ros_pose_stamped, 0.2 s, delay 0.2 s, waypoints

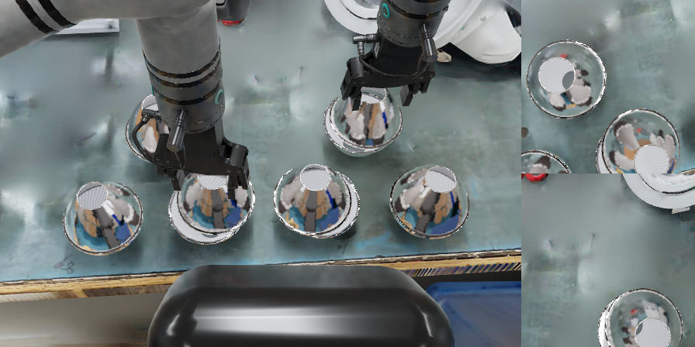R 412 -128 143, 11 1 -99, 9 -100 0, 52. L 307 64 142, 0 0 -100, -18 -98 0, 53. Camera -8 3 731, 48 0 -88, 0 -100 -1
right_pose: {position: {x: 0.4125, y: -0.1276, z: 0.1431}, orientation: {x: -0.997, y: -0.047, z: -0.053, w: 0.002}}
right_gripper: {position: 0.0522}
left_pose: {position: {x: 0.3070, y: 0.0640, z: 0.1424}, orientation: {x: 0.996, y: -0.092, z: 0.000, w: 0.001}}
left_gripper: {position: 0.0529}

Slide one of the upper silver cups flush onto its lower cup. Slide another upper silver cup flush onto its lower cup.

right_pose: {position: {x: 0.4341, y: -0.1234, z: 0.1239}, orientation: {x: -0.998, y: -0.044, z: -0.049, w: 0.002}}
right_gripper: {position: 0.0530}
left_pose: {position: {x: 0.3257, y: 0.0607, z: 0.1226}, orientation: {x: 0.996, y: -0.090, z: 0.001, w: 0.000}}
